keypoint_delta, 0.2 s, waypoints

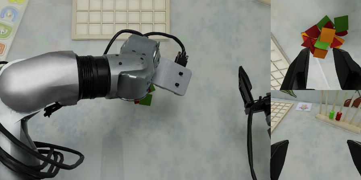R 241 576 117, -16 32 94, 99 1 17, 82. L 6 625 111, 1 100 -1, -34 -1 -94, 32. Camera 686, 0 99 13, 100 0 0

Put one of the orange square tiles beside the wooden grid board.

R500500500 L474502513510497496514499484
